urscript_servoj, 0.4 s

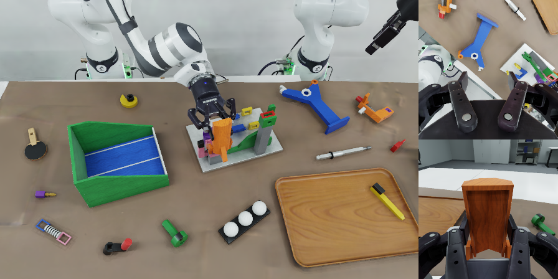R joints -3 8 52 -135 -135 128 148, 499 18 173, 93 30 -20, 30 -95 -2, 50. L joints -17 -35 16 -125 -7 84 -52, 333 421 341, -12 -28 -95, 80 -59 7, 64. Camera 1030 -45 896, -58 3 -82, 2 100 2
servoj([-0.0589, 0.1398, 0.9062, -2.3520, -2.3649, 2.2421, 2.5853]) # right
rq_move(109) # right
servoj([-0.2980, -0.6193, 0.2730, -2.1759, -0.1255, 1.4648, -0.8990]) # left
rq_move(69) # left

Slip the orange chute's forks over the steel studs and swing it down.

servoj([-0.0412, 0.2426, 0.8962, -2.3438, -2.3848, 2.1768, 2.5672]) # right
rq_move(226) # right
rq_move(68) # left
